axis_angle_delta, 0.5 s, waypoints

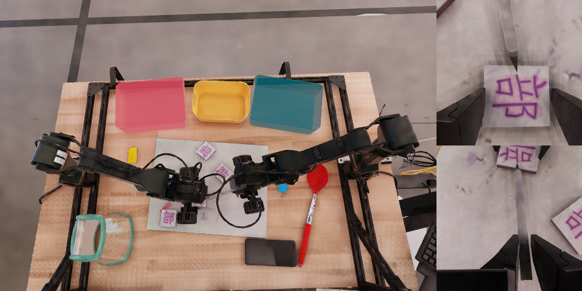R -58 -56 65, -9 52 -85, 98 17 0, 8. L -76 72 21, -2 -38 -92, -100 4 1, 52. Camera -220 -9 972, 33 1 -94, -3 -100 -2

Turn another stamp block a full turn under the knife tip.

right position: 0.0 0.0 -0.1; rotation: -1.00 0.00 -0.04 0.2; gripper: 0.0
left position: 0.2 -0.1 0.1; rotation: -0.01 -0.01 -1.00 41.0; gripper: 7.0
